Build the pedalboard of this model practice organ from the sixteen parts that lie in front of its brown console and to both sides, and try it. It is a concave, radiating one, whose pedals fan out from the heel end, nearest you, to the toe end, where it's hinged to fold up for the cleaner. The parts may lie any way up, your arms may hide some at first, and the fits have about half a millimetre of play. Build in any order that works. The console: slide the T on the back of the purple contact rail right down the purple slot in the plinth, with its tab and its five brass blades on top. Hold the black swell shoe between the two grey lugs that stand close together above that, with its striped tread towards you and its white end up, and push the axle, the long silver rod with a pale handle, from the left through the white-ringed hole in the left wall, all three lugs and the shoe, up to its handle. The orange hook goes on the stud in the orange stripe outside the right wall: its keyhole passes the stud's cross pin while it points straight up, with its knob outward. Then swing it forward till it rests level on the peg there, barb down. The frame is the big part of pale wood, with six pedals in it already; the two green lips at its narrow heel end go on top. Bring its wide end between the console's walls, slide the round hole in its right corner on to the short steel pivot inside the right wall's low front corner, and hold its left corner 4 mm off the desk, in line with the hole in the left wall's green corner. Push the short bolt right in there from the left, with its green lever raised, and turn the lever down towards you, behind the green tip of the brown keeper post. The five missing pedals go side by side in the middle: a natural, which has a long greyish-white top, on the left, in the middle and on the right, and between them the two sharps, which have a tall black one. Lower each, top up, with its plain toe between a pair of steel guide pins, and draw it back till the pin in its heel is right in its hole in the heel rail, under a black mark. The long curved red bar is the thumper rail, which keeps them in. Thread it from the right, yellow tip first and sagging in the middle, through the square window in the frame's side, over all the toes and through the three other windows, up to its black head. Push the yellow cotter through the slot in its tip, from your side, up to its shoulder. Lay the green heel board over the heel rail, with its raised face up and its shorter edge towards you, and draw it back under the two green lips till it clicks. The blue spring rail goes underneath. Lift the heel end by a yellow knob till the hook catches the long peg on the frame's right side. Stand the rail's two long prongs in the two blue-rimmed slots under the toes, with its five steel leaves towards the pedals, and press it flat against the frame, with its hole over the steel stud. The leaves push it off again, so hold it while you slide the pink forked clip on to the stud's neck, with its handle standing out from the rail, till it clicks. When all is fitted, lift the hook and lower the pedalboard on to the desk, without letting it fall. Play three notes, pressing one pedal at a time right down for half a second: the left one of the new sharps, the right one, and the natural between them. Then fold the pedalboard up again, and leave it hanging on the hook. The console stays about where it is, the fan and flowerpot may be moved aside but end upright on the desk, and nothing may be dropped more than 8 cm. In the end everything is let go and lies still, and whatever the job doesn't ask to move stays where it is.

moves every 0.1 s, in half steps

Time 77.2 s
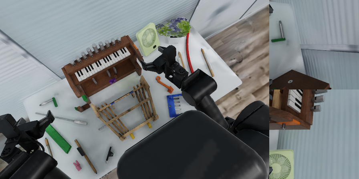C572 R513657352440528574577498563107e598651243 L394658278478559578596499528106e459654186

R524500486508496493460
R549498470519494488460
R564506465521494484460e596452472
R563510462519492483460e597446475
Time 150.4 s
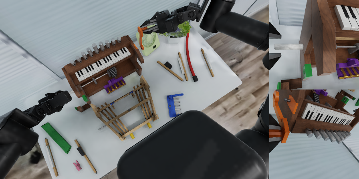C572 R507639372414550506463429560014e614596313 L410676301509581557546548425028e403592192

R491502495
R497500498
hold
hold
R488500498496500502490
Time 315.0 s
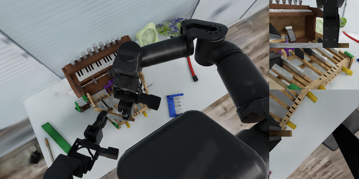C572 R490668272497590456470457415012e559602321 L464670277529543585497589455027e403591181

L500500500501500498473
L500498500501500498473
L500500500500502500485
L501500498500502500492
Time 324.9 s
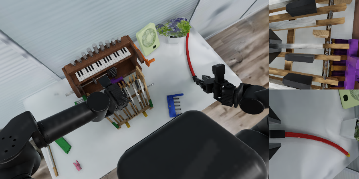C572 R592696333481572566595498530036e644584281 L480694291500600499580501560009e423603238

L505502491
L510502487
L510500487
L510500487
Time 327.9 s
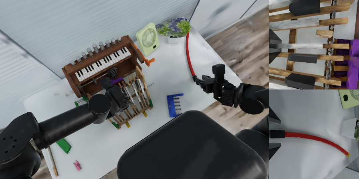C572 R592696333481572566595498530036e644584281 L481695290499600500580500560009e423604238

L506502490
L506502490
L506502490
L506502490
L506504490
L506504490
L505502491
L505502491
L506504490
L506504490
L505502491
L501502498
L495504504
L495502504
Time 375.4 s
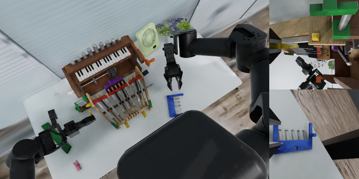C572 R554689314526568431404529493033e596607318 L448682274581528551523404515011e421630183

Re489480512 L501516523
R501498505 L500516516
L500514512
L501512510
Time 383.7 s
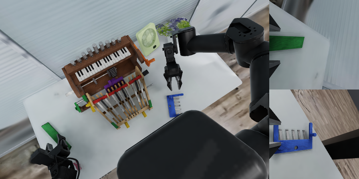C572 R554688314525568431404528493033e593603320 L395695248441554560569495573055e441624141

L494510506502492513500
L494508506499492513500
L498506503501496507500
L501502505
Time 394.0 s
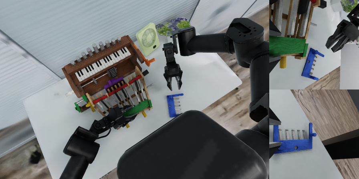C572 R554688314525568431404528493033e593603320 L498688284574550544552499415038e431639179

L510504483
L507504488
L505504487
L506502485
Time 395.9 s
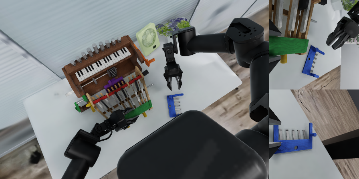C572 R554688314525568431404528493033e593603320 L499688281574550545552499415038e431639177

L502502497500500500510
L502502497498500499508
hold
L498498503
L498498503
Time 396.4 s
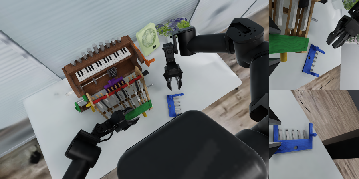C572 R554688314525568431404528493033e593603320 L500688280574551544552498415047e431639177

L498500503
L496500502
L498498503
L498498503
L496500502
L496500502
L498498503
L498498503
L498498503
L489470499500500500495
L482440495500500500495
L480424491
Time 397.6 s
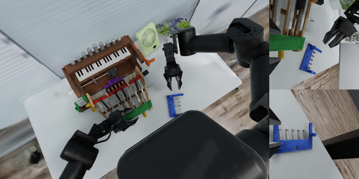C572 R554688314525568431404528493033e593603320 L498681279575550543552497415043e428636175

L479424493
L471438481515506511500
L468450471529510519500
L471472463530512520500
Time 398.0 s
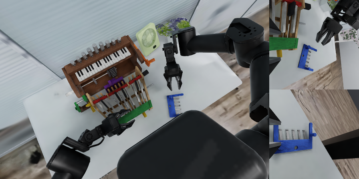C572 R554688314525568431404528493033e593603320 L494669274573550546547512413043e422627169

L476486461530514520500
L476494461530512520500
L479496460529512519500
L479498460528514520500e487456467
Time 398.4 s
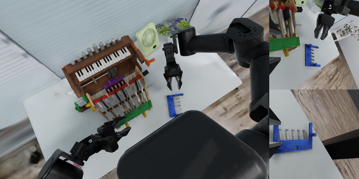C572 R554688314525568431404528493033e593603320 L490667266571549550534539414043e418617162

L480498463529514521500
L480500463529512519500
L480502463529512519500
L477504464528512520500
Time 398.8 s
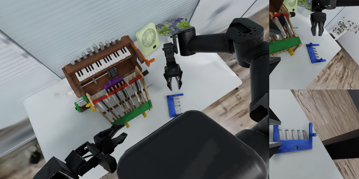C572 R554688314525568431404528493033e593603320 L486666259569547555519561423043e415607157

L479504465528514520500
L479504465529514521500
L480506466529512521500
L481506464528514520500
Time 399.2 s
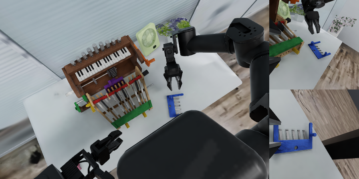C572 R554688314525568431404528493033e593603320 L483667252567545559501579439043e413598156

L483504465529514519500
L484506468529514519500
L485510466527514518500
L486510469529514519500
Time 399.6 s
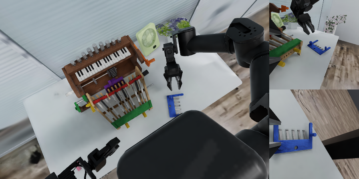C572 R554688314525568431404528493033e593603320 L480668245568540561484590459043e411590156

L486512469528514520500
L489518475529512519500
L492524482529514519500
L501538507515508511500
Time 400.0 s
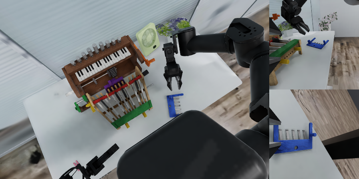C572 R554688314525568431404528493033e593603320 L478672241569538562468592479043e411590156

L509548537505502503500
L513546554
L511544557
L510540552
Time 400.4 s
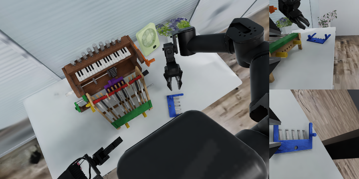C572 R554688314525568431404528493033e593603320 L481682249569537562467592481043e416607155

L508534546
L507528536
L503514523
L502512517
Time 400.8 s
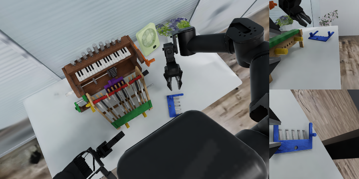C572 R554688314525568431404528493033e593603320 L483687255569537563468593481043e420617158

L502516517
L502516517
L500512516
L501510514
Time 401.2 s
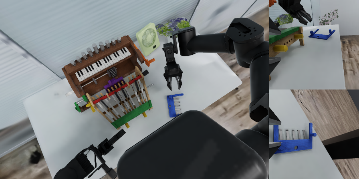C572 R554688314525568431404528493033e593603320 L483690257569537563468593481043e422621159

L500508512
L500508512
L500510512
L500508509
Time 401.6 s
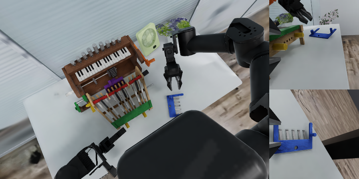C572 R554688314525568431404528493033e593603320 L484692259569537563468593481043e423623161

L499504506
L498500503
hold
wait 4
L509508512500500500490
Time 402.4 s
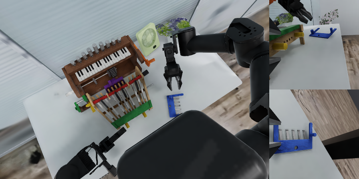C572 R554688314525568431404528493033e593603320 L484693260569537563467593481041e423624161

L519512520500500500490
L522510522500500500493
L516508516
L514506512
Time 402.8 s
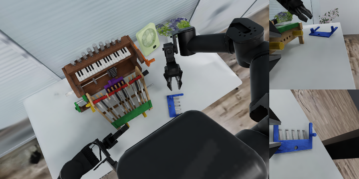C572 R554688314525568431404528493033e593603320 L488695264569537563467592481033e425628164

L511506509
L511506509
L509506508
L511504509
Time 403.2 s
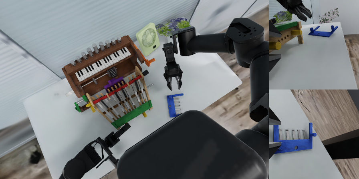C572 R554688314525568431404528493033e593603320 L490696265569537563467592481033e427630165

L510504510
L508504507
hold
hold
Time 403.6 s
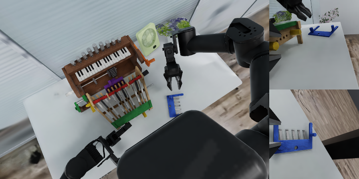C572 R554688314525568431404528493033e593603320 L491696266569537563467593481033e427631166

hold
hold
L500500500500502500467
L500498500500502500467
L499498502500500500480
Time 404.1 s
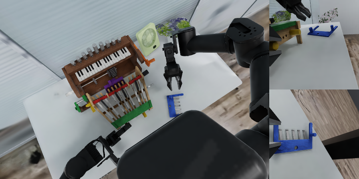C572 R554688314525568431404528493033e593603320 L491697266569537562467592481017e427631166

L499498502500500500484
L499498502500500500484
L499498502500500500484
L499464502486498492490
L499430502473498482490
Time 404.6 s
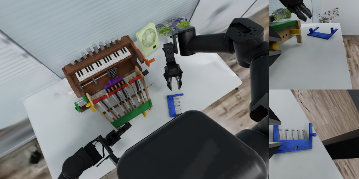C572 R554688314525568431404528493033e593603320 L491692266570539559471592473017e426630166

L497414505471502481490
L494414510471502481490
L490416517471500481490
L487418523471500481490
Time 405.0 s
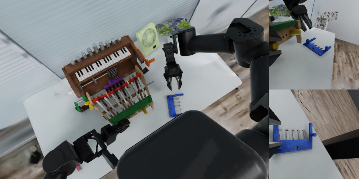C572 R554688314525568431404528493033e593603320 L490675268577542549485586451018e421626169

L482420527473500482490
L479420532473500482490
L478422538470500483490
L475426543470498483490
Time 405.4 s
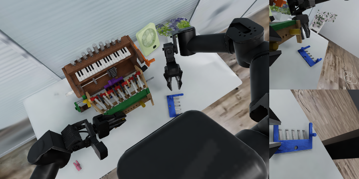C572 R554688314525568431404528493033e593603320 L487661273582541540495575434018e418624175

L476434546475498483490
L473440547475498483490
L472444549475498483490
L471450550476498486490
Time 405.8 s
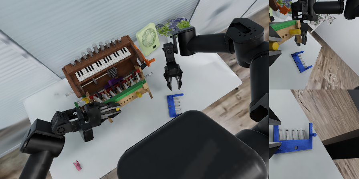C572 R554688314525568431404528493033e593603320 L482648282588537531504558418017e416624184

L472456553476498486490
L471458555476498486490e505510551
L468462556476498486490e507510552
L467466557474496485490
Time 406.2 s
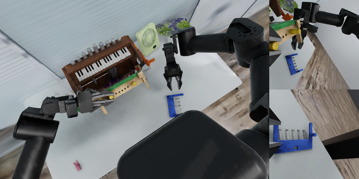C572 R554688314525568431404528493033e593603320 L476639291592532524509540409017e416625194

L473476547481496489490
L479486536488496493490
L483490530488498493490
L482490531488498493490
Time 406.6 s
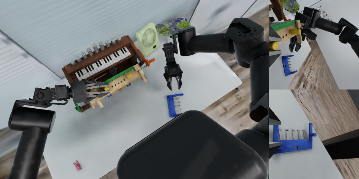C572 R554688314525568431404528493033e593603320 L473635297593529521512531406017e417624201

L483492530488498493490
L483492530490496494490
L482494531489496496490
L482494531487498495490
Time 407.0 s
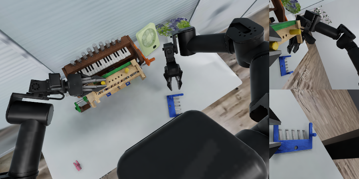C572 R554688314525568431404528493033e593603320 L469633303595526519513521403017e417624207

L488498521493498496490
L490500517495498497490
L490500517493498496490
L489500519490498497490
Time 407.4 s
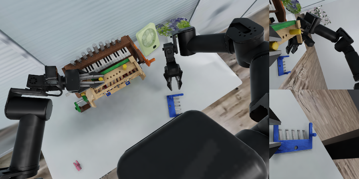C572 R554688314525568431404528493033e593603320 L467632306596524517513516402017e418623211

L493502512494498499490
L495502509
L495504509
L498504503502496501490
L501506498503496502490
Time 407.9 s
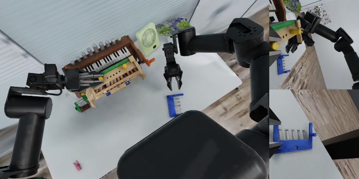C572 R554688314525568431404528493033e593603320 L467632306596524517513515402017e418623212

L503506499
L504506498503498502490
L504508493505498503490
L503508495
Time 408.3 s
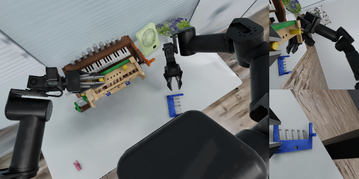C572 R554688314525568431404528493033e593603320 L468632305595524518514518403017e418623210

L501506498
L502504501
L502504501
L500504500
L500504500
L502504501
L502504501
L499504502
L499504502
L500504500
L500504500
L499504502
L502504501
L496502507497498501490
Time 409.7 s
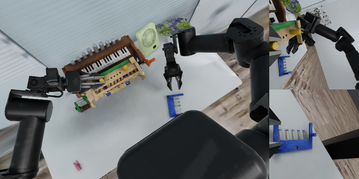C572 R554688314525568431404528493033e593603320 L468632305595524518514518403017e418623210

L492502514494498499490
L490500517491498495490
L489500519491498495490
L491502516
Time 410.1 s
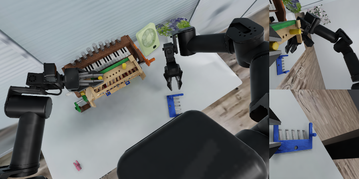C572 R554688314525568431404528493033e593603320 L467631307596523516513514402017e419623212

L494504510
L499508502501496503490
L503508499502496504490
L504508498505496503490
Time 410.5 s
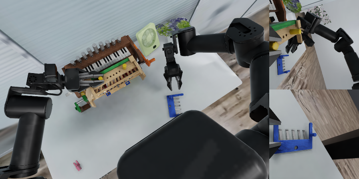C572 R554688314525568431404528493033e593603320 L467632306596523517513515402017e418623211

L502508497505496503490
L504508493505498503490
L505508491504498505490
L503506495
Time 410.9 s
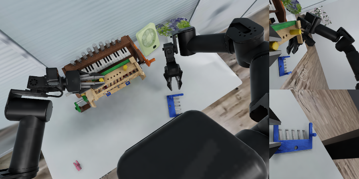C572 R554688314525568431404528493033e593603320 L468632305595525519514519403017e418623209

L500504500
L502504501
L500504500
L500504500
L500504500
L502504501
L502504501
L500504500
L500504500
L500504500
L500504500
L502504501
L500502500500500500514
L500502500500500500513
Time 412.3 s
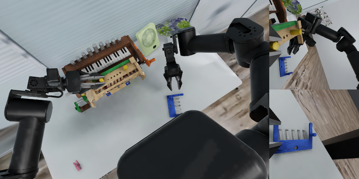C572 R554688314525568431404528493033e593603320 L468633305595525519515519403022e418623209

L500500500500500500511
hold
hold
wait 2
R486508497486504501500 L477492496
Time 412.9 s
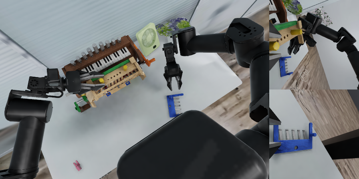C572 R553688314525567430404528493033e591605320 L468633304595526519514519403029e417623209

R473516494470508499500 L453486489
R472532489468510496500 L439482490
R475540483468510496500 L439482490
R487528486481506496500 L444482477496488500500
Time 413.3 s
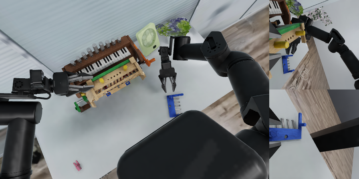C572 R547691311518550415403525494033e578616317 L458630302595525518514519403029e416621208

R507518504497496494500e448514491 L452480463490476501500
R507506508 L462496449486470501500
R510504503 L471512442485468503500
R505500503 L476524438482468503500
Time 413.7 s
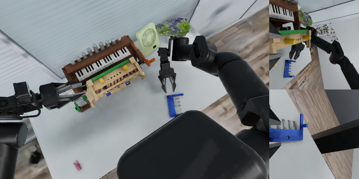C572 R548694312520548415404527493033e570618316 L449629293588529539538510408029e410613187

L480526438481468501500e492456392
L483530437481468501500e497446400
L486532437481468501500
L487536438480468503500
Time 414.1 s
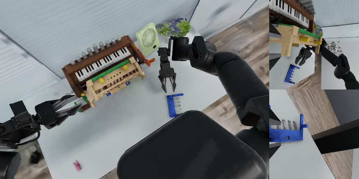C572 R548694312520548415404527492033e570618316 L445633282575534556560500420029e409600167

L487536438480468503500
L489538438480468503500
L490540437478470502500
L491542435478470502500
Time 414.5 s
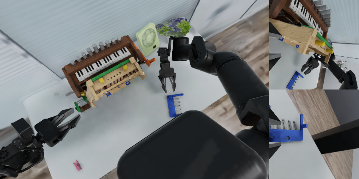C572 R548694312521548415404527492033e570618316 L442639272559543569578492438029e410577158

L490540437480468503500
L492540438479468500500
L491538439479468500500
L491538442481466501500
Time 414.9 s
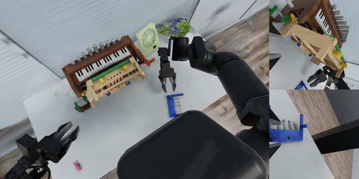C572 R548694312521548415404528492033e569618316 L439647260540553575591487461029e413560157

L491536442484466500500
L494538441482468499500
L493538443482466499500
L495538444482466499500
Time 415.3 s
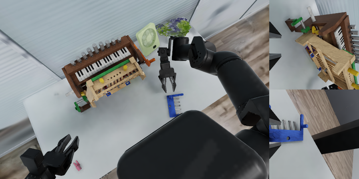C572 R548694312521548415404527492033e569618316 L436654249520562576598485487029e416553156

L493540443482466499500
L494540446484468500500
L494540446484466500500
L495542444483466497500
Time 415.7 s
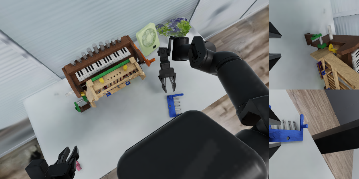C572 R548694312521548415404527492033e569618316 L434663238500571571598486514029e416553155

L498544446483466497500
L496544447484466500500
L499546449485468498500
Re491494504 L499548449485468498500
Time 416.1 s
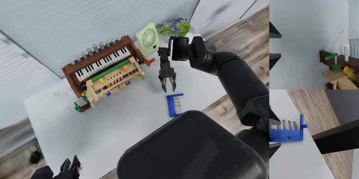C572 R547693312520548415404527493033e569618316 L431672227483578560592491539029e415559154

Re491494504 L498550451485466498500
R507502499 L495552451485468498500
L496554454486470497500
L499532474492482498500
